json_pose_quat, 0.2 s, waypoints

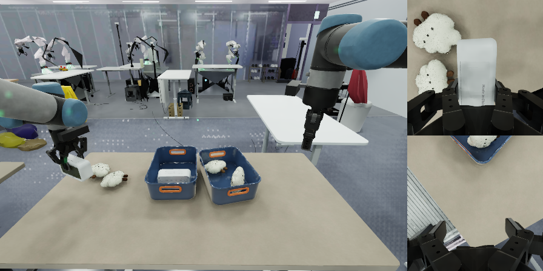R 397 -332 307, 0 0 -100, 85 -53 0, 85. L 534 466 139, -1 0 -100, -90 43 1, 43. Camera -78 -36 558, 90 0 -44, 0 -100 0
{"right": {"position": [0.397, -0.332, 0.307], "rotation": [0.001, -0.873, -0.487, -0.001], "gripper": 0.085}, "left": {"position": [0.534, 0.466, 0.139], "rotation": [0.001, 0.535, -0.845, -0.003], "gripper": 0.043}}

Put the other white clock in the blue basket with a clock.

{"right": {"position": [0.398, -0.332, 0.307]}, "left": {"position": [0.536, 0.466, 0.144], "rotation": [-0.002, 0.536, -0.844, -0.001], "gripper": 0.025}}
